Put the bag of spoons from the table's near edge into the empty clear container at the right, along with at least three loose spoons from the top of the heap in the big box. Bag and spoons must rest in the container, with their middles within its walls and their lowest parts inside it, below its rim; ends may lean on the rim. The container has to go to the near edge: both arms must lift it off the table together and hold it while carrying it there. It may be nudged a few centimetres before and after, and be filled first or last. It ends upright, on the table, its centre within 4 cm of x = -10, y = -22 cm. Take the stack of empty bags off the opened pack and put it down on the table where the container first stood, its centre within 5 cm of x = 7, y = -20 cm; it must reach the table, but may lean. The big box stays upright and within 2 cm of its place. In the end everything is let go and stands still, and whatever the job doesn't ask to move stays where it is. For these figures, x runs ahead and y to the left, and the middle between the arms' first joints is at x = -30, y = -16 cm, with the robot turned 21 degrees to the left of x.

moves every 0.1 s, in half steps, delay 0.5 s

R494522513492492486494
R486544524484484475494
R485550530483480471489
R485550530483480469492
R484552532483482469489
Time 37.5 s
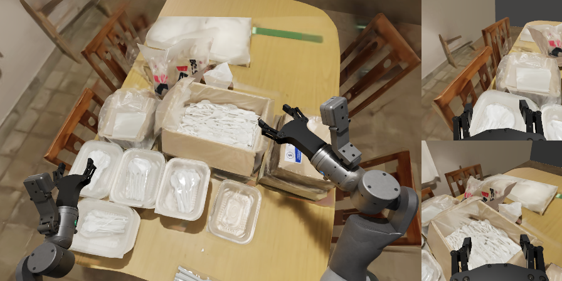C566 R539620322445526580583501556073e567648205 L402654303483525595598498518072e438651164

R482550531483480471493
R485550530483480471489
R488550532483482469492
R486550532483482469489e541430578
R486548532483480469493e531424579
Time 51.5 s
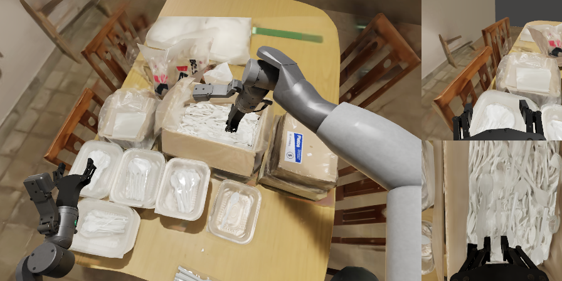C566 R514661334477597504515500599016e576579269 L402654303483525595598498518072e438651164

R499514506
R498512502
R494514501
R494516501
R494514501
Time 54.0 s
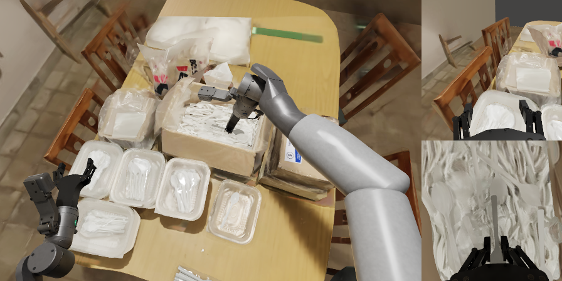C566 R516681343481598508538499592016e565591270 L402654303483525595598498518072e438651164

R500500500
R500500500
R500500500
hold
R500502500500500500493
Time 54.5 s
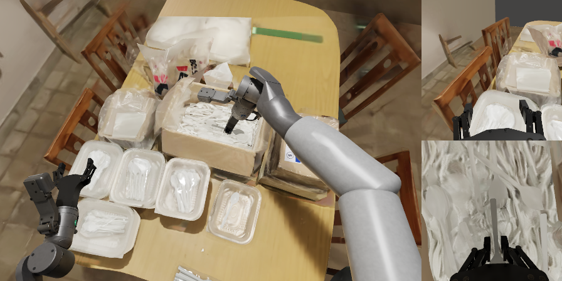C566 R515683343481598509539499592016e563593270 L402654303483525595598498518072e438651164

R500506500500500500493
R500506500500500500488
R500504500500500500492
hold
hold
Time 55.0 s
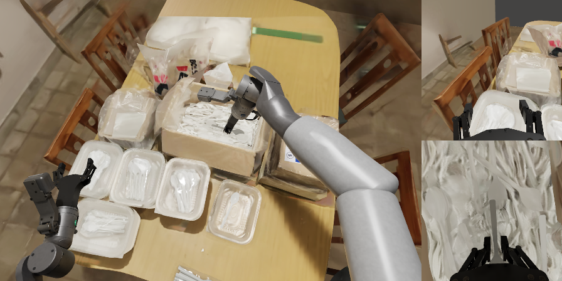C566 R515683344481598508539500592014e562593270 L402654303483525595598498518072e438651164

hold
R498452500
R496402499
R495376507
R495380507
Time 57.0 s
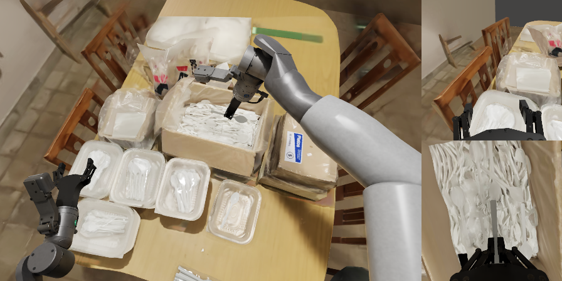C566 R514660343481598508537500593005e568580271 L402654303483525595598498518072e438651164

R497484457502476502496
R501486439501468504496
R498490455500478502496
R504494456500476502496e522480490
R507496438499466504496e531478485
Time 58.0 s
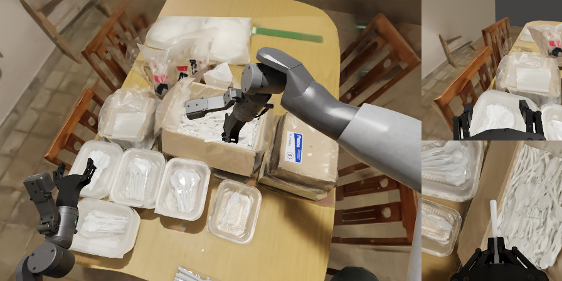C566 R511651317475597497488500599005e584573266 L402654303483525595598498518072e438651164

R510518441499466504496
R510514457500478502496
R509522461500478502496e507490493
R509534449500466502496e507492495
R508524465500478500496
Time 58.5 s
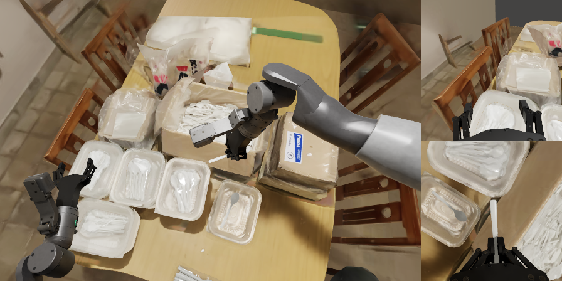C566 R513651306475596491468500595005e591571263 L402654303483525595598498518072e438651164

R506528468500480502496
R507544459499470504496
R509538463498476502496
R508538465498478502496
R507548459499470504496
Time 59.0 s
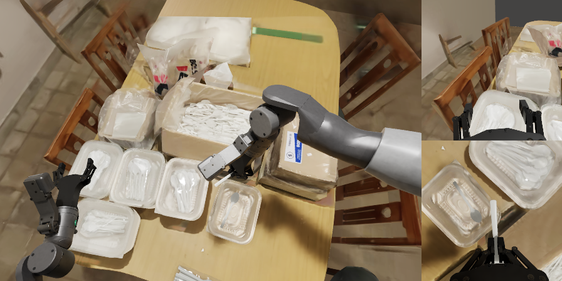C566 R516657293476596484443499582005e594570260 L402654303483525595598498518072e438651164

R506540465498476502496
R506540465498478502496e491502506
R505550460500472502496e488506508
R509544463500476500496
R503546474500484502496
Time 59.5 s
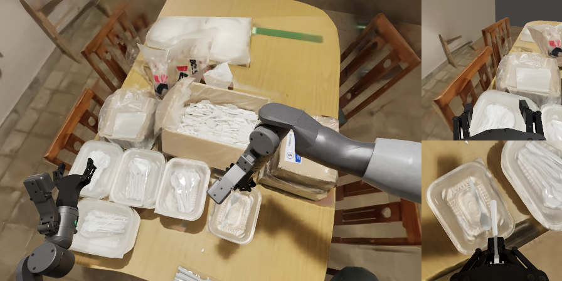C566 R518666284478595479425497566005e595573260 L402654303483525595598498518072e438651164

R499550482500490502496
R503546484498494500496
R502538488498494500496
R501532492
R499520496500496500496
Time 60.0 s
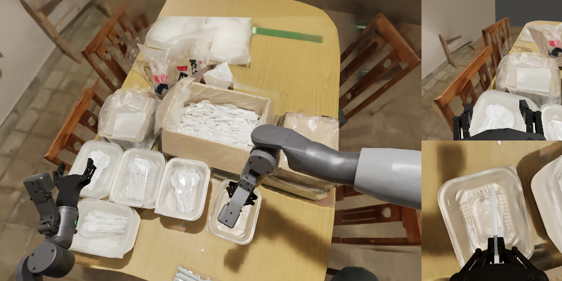C566 R520677276482595475413497550005e594575261 L402654303483525595598498518072e438651164

R498516498
R498516500
R500516498
R498516500
R498516500
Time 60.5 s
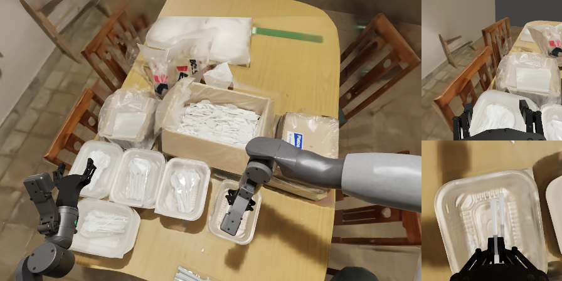C566 R520687272483595473410497544005e591579263 L402654303483525595598498518072e438651164

R498516500
R498512500
R498506500
Re505508497
Re505508497
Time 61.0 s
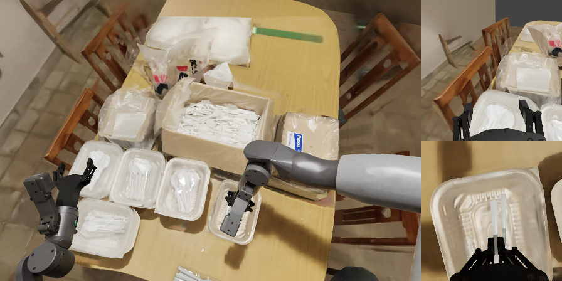C566 R520691272484595473410496543005e589580263 L402654303483525595598498518072e438651164

hold
hold
hold
hold
R500498500500500502514
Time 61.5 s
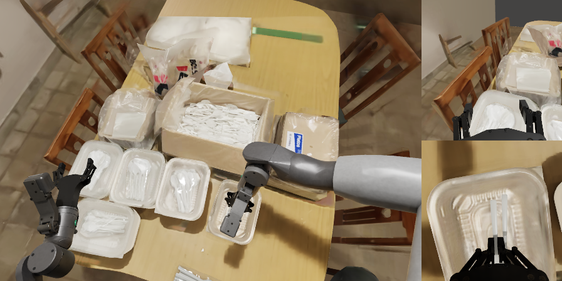C566 R520693272484595473409497542005e589582264 L402654303483525595598498518072e438651164

R502496500500500500511
R501456508504518501507
R498414514508532501500
R494402533510536502500
R492408547510536502500
R492412559512536502500
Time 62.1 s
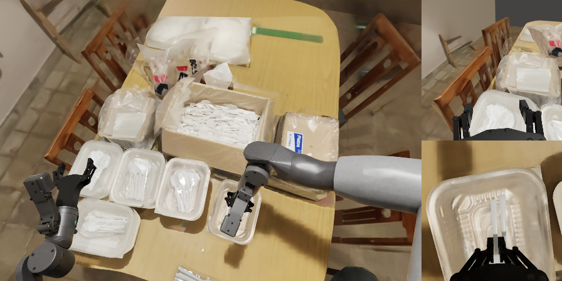C566 R520692272483595473410496543011e590581263 L402654303483525595598498518072e438651164

R491414563512536502500e524488480
R492416566510536502500e517492487
R491420565510538504500
R492438568510534502500
R494454566508530501500
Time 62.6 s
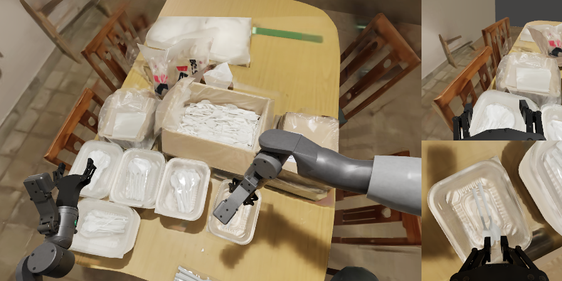C566 R520673280478596486427493568015e599575257 L402654303483525595598498518072e438651164

R495468554506524501500
R494480558508522501500
R494488568508524501500
R495492564506524499500
R497498564506524499500
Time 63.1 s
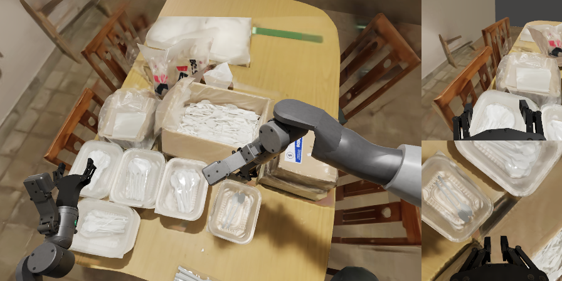C566 R518656295475597501451487586015e602572255 L402654303483525595598498518072e438651164

R498504569506526501500
R501506565506526501500
R503514562506524501500
R507520564506526501500
R510522559506524499500
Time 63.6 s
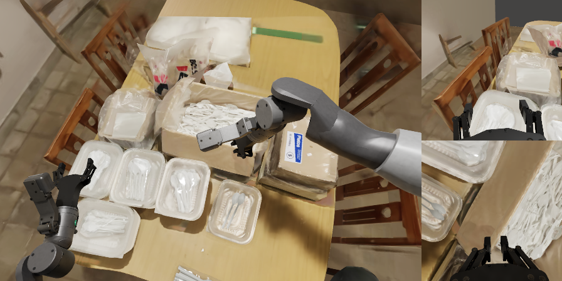C566 R518651313477596513474481595015e597571258 L402654303483525595598498518072e438651164

R513526555506524499500e480532511
R516532558506526501500e480538511
R517534554504524501500
R515536551504524501500
R513534553506524501500
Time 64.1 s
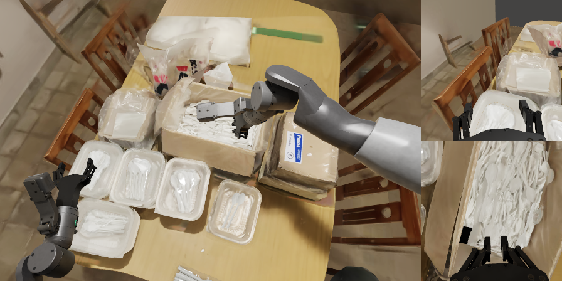C566 R519654329480595523495476597015e591574262 L402654303483525595598498518072e438651164

R514534545504520501500
R511524532502514500500
R504524521502508500500
R499524516
R498524512500502500500
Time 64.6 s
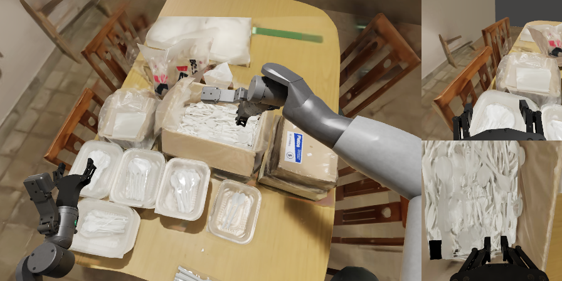C566 R523662345487593533519470593015e585581266 L402654303483525595598498518072e438651164

R498518512
R497514508500502500500
R499512508
R499512508502502500500
R499512508
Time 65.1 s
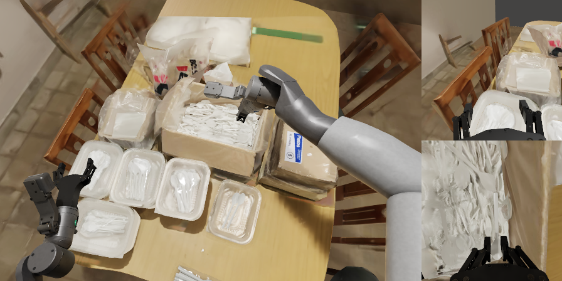C566 R526668352490593536527468591015e580586267 L402654303483525595598498518072e438651164

R497512506
R497508504
hold
hold
hold
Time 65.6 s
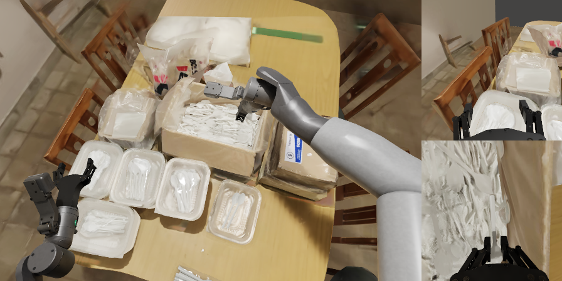C566 R526671354491593537529467590015e577588268 L402654303483525595598498518072e438651164

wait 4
R500504502496502501500
R497510504493504503500
R499512504493504503500
R500514502
R502514502
R500514502
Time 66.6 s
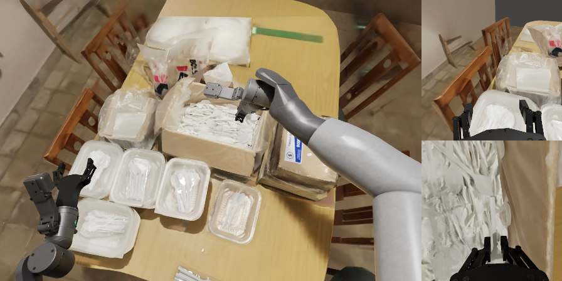C566 R525673355491592537529467590015e576589268 L402654303483525595598498518072e438651164

R500514502
R500514502
R502514502
R501514504
R502516502
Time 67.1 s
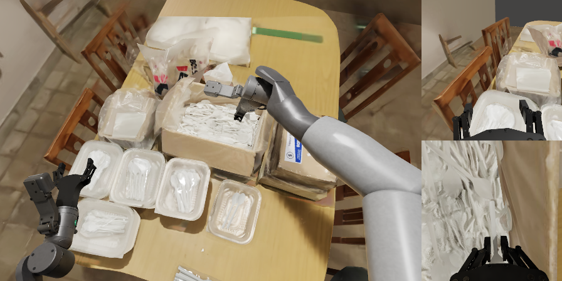C566 R525676356490594534532471590015e572590269 L402654303483525595598498518072e438651164

R502516502
R502514502
R500500500
R500500500500500500500
R500500500
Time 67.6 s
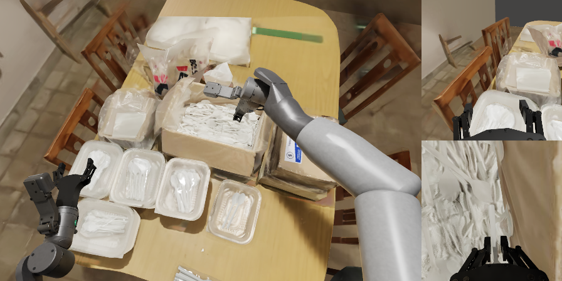C566 R524679358490594534532471590015e569592269 L402654303483525595598498518072e438651164

hold
R502502500500500500494
R502506500500500500494
R502506500500500500488
R502504500500500500492
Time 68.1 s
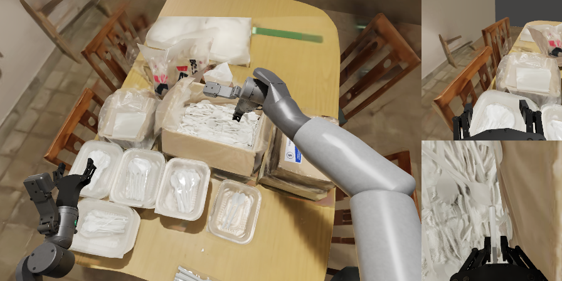C566 R524680359490593534532471590015e568592270 L402654303483525595598498518072e438651164

R502504498500500500495
R502504498500500498495
R502504498500500498495
R494458487
R484410475
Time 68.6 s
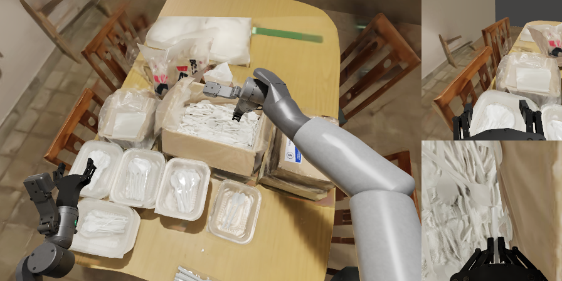C566 R524680359489593534532471590007e568592270 L402654303483525595598498518072e438651164

R476382475
R476382475
R486430485
R494476497
hold
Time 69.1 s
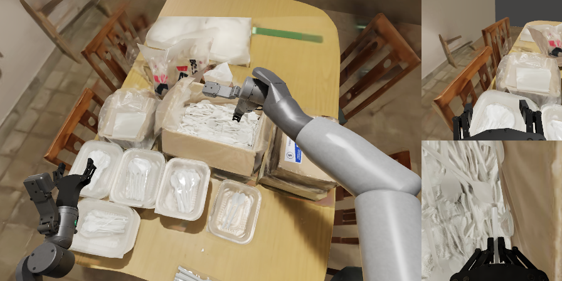C566 R524678357490594534533471590007e569591269 L402654303483525595598498518072e438651164

hold
hold
R495492473496486499495 L512500488490506500500
R485486445494474499495 L527498476477510502500
R485484449496476499495 L526492478481510503500
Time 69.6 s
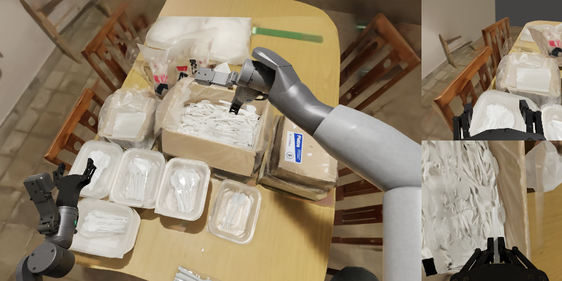C566 R519657353489593534532470590007e577581269 L402654303483525595598498518072e437651164

R485484445496476499495 L528488479483512503500
R485484436494470497495 L529494473477512502500
R485486447496474497495 L524488480484510501500
R489488445496476499495 L526488480484512501500
R493488434494472499495 L531494475477514502500
R495490446494476499495 L526490480481510503500
R500492445496474499495 L526490480481510503500
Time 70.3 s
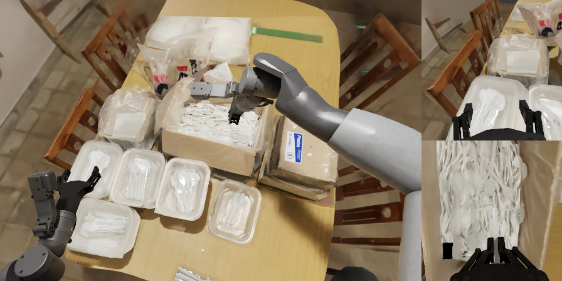C566 R516654340484595527512475596007e583578267 L408655296490542590599502510072e433650163

R503494436496470499495 L531492475477514502500
R504496444494476499495 L524490482483512503500
R508498445494476497495 L518500469474512508500e341398504
R513500435494472497495 L523502459468514507500e353384519
R512500443496476499495e527504482 L519502461470512507500e384396522
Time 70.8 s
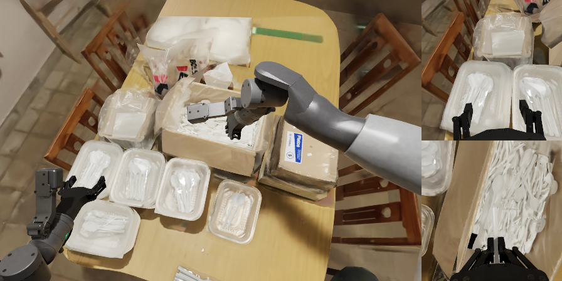C566 R513652325479596519489479597007e589574264 L415655290498559581600503500072e424647166

R512506445496476499495e525506482 L520502455468514509500e401394529
R511514435494470499495 L522498457470516509500e422398537
R511514447494476499495 L512494476482512509500
R511524451494476499495 L518494479484514507500
R512534443494470497495 L535500465479518504500e466428531
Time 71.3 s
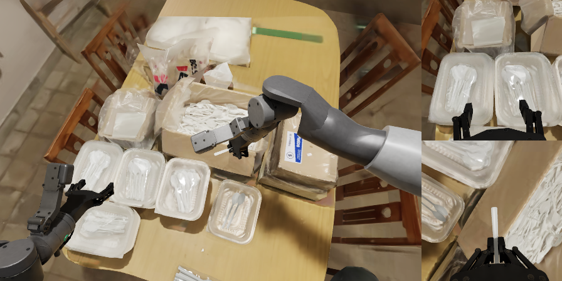C566 R515651309478597509465484592007e595572260 L423653286507570571599501489072e401634169

R513530451492478497495 L518496477485514505500
R512536455494478499495 L521498475489516506500
R513546451494472499495 L535502463487520506500
R510544453492476497495 L532502467487518504500
R510542457494476497495 L532502467491522505500e487450514
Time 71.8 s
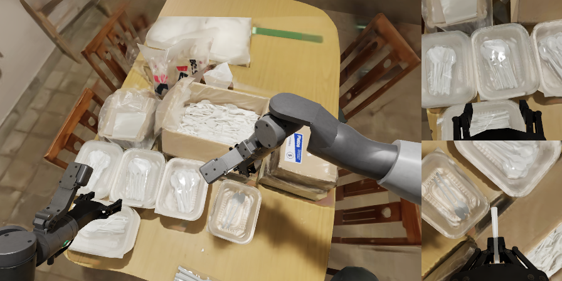C566 R518655296477597499444487582007e600573256 L431654275513585552597501475072e386615175

R509548451494472499495e493500507 L539506460493526505500
R508544455494476499495e493498507 L535504465495522503500
R509544461494476497495 L534506467497522504500
R507552459494474499495 L535508462497524504500
R510554457494478497495 L538508460496524501500
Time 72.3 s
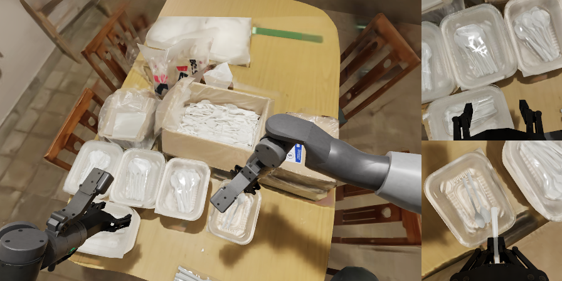C566 R520665284480597490427492568007e601575256 L439654267517591539592500460072e381602181

R509560471496486497495 L535508463498522502500
R503564482498492500495 L535508465497522504500
R504560487498496500495 L535506465498520502500e500476514
R504546489498496500495 L525504476500516502500
R503528492 L520504479498514502500
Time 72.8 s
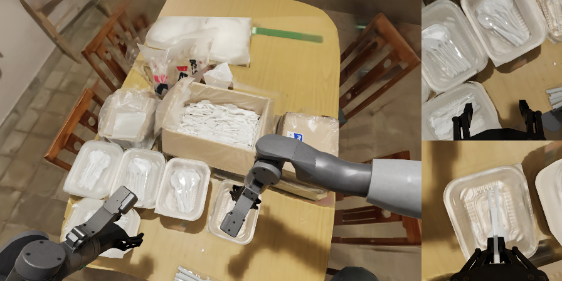C566 R522677273484597481413495549007e598577258 L449656258522592531581500441072e380594183

R503514496 L520504479498514502500
R502508500 L520504481500512502500e500470512
R502508500 L517504485498508500500e500462512
R500508500 L510500490500508502500
R500506500 L508500491500506502500
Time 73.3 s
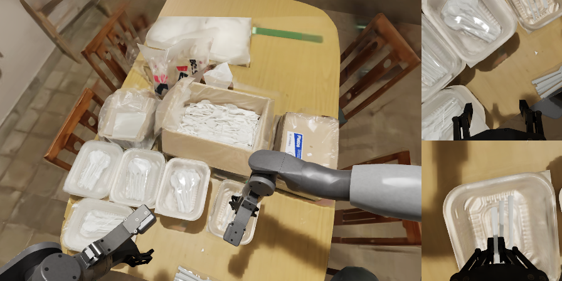C566 R523690269486597479410496543007e595582260 L457658250525593525570500428072e380590185

R500506500 L510502488500506500500
R500506500 L510502488498506500500e502468511
R502506500 L512502488498506500500e503458515
L503500496
hold
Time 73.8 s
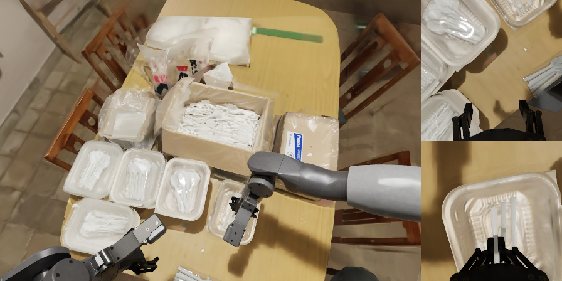C566 R523692269486597479410496543007e595583260 L460658247527594522564500423072e380585187

hold
hold
hold
R500498500500500500514 L517512487500518500500
R500496500500500500510 L533522473500534502500
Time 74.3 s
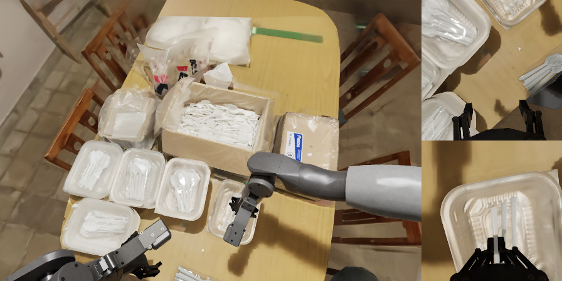C566 R523693269486597479410496543007e594583260 L462659245527594521561500420072e380581189

R500466500500500500506 L535524465498534502500
R500436500 L530522471498530502500e515470531
R495428503 L524520478500526502500e515464531
R511452504499496508500 L524522478502530502500
R530474505498492514500 L532526471500536502500
R541484507497494516505 L536528466498538502500
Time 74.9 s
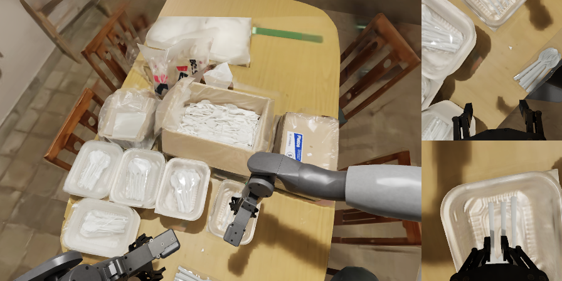C566 R524692269486597478410497543016e595582260 L467662241530594516547500412072e382580192

R542484505495494517505 L536528468500538502500
R543486508495494515505 L534528469500538502500
R543486508495494515500 L534528467499538504500
R541486507495494517500 L534530469499538504500
R543486508497494516500 L536532470500540502500
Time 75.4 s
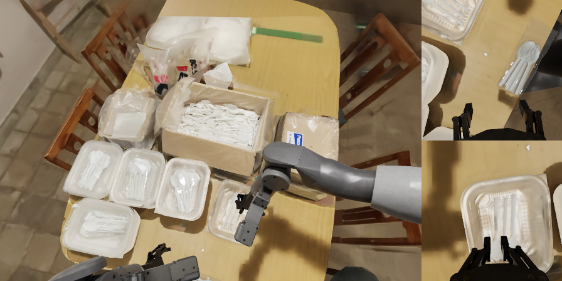C566 R527680269481595476408491539016e602578254 L475667234533594507519501402072e387575201

R537490507498496512505 L526538478500530502500
R528492505496498510505 L517540485500518502500
R522494504497498508500 L512538488500512502500
R516494503499500506500 L510530490498510500500
R512496502499500504500 L507522493500508500500
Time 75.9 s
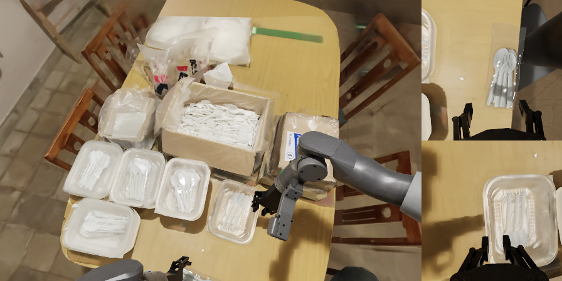C566 R538676269468590469408478532022e611578246 L485675225531595495482501402072e396574213

R514496502499498506500 L502516498
R514496502499498506500 L502512500
R516496503499498504500 L500512502
R514496502499498506500 L500510502
R514496502499500506500 L500510502
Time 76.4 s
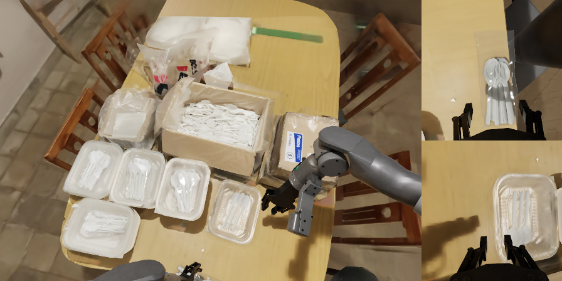C566 R543674270463586466409472530026e613578242 L489682222530595490467500405072e403577220

R514496502499500504500 L502510502
R510496504 L502506502
R506498503 L500504502
hold
hold
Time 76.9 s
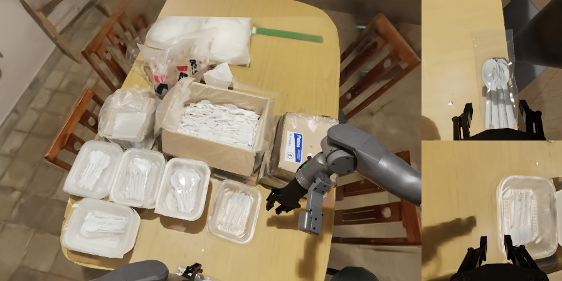C566 R547673270459584464410468528026e614578241 L489686221529595490466500406072e404578221

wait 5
L503512494498498500500
L504524490498496498500
L502522488
L501518492
L500516498
L500516500
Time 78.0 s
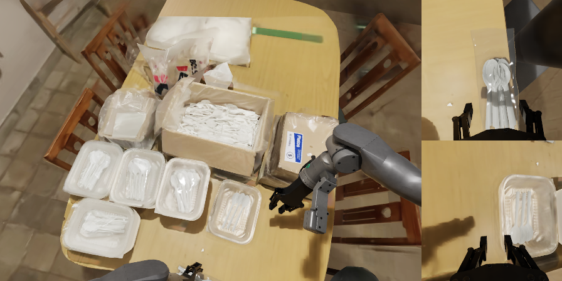C566 R548673271458583464410466528026e615578240 L490687222529595490466500406072e405579221

L500516500
L500510498e497520495
L500510498e497520495
L502512498
L502508500
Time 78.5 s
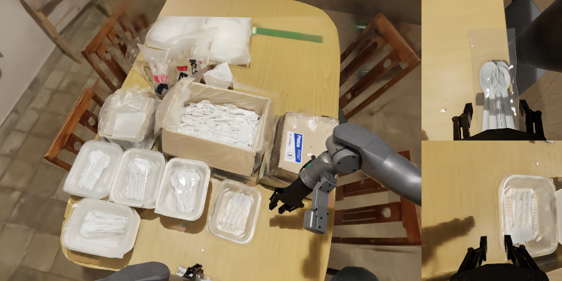C566 R548673271458583464410466528026e615578240 L490692220530595490468500405072e405583221

hold
hold
hold
L500500498500500500473
L500500498500500500473
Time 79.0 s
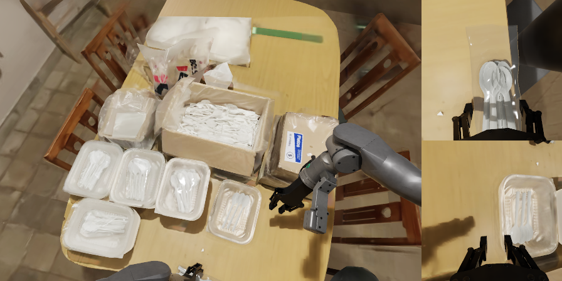C566 R548673271458583464410466528026e615578240 L490695220530595490468500405072e405587221

L500500498500500500482
L498500500500500502488
L498500500500500502488
L500500500500500500488
L504452511
